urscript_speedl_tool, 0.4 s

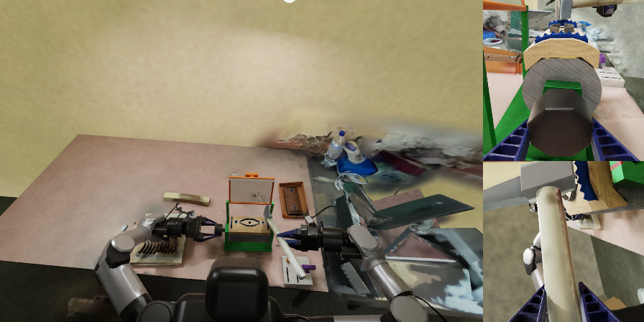R 174 843 401, -95 24 21, 18 95 -25, 31. L -87 971 498, 100 0 -2, -2 -10 -100, 54. Camera 1077, 2 71 70, 100 -3 0

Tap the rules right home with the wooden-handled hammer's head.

speedl(in_tool([0.003, 0.020, 0.006, 0.00, 0.00, 0.00]), a=5) # right
rq_move(222) # right
speedl(in_tool([0.000, 0.000, 0.000, 0.00, 0.00, 0.00]), a=5) # left
rq_move(182) # left
